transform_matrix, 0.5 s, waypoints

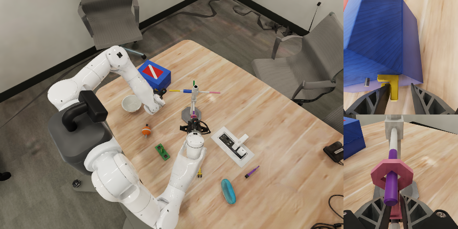R 476 -75 136, 57 65 -50, 75 -66 0, 11. L 456 263 52, 47 62 -63, 25 -78 -58, 25. Camera 44 -447 1146, 31 41 -86, 79 -61 0
right matrix: 0.333 0.752 0.568 0.476 0.378 -0.659 0.651 -0.075 0.864 -0.002 -0.504 0.136; gripper: 0.011
left matrix: 0.847 0.254 0.466 0.456 -0.108 -0.777 0.620 0.263 0.520 -0.575 -0.631 0.052; gripper: 0.025

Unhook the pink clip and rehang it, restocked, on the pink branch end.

right matrix: 0.328 0.758 0.565 0.476 0.372 -0.653 0.660 -0.073 0.868 -0.006 -0.496 0.137; gripper: 0.000
left matrix: 0.854 0.245 0.460 0.449 -0.139 -0.744 0.654 0.254 0.502 -0.622 -0.601 0.062; gripper: 0.024
